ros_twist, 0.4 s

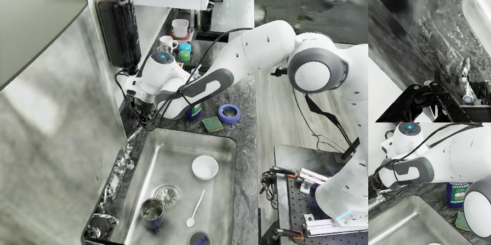R 794 -143 259, 38 0 -92, -74 60 -30, 44. Camera 474 472 992, 13 -65 -74, -98 -19 0

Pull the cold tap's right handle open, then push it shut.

twist: {linear: {x: -0.119, y: -0.008, z: 0.106}, angular: {x: 0.00, y: 0.00, z: 0.00}}
gripper: {position: 0.044}
